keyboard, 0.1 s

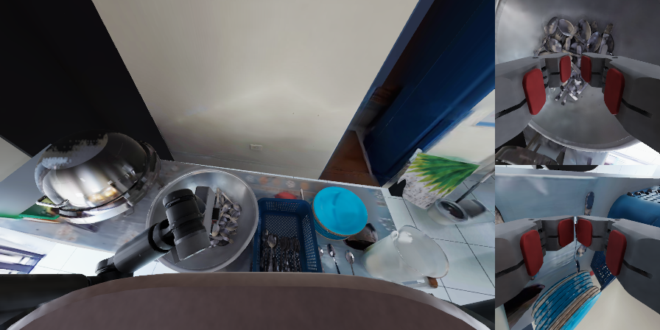R 404 907 71, -51 73 46, -81 -59 3, 8. L -145 715 289, 0 96 29, -10 29 -95, 23. Base. Head 0 50. Camera 943, 0 77 63, 100 0 0

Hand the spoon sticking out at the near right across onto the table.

R> f1 x1 L> z8
